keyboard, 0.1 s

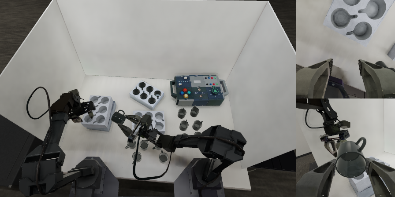R -136 721 321, -88 -10 47, 43 24 87, 48. L -348 787 365, 1 100 1, 92 -1 40, 46. Camera 1030, -2 85 53, 100 2 0

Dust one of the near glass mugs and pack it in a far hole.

R> d9 r19 s1 k1 q2 j9 x13
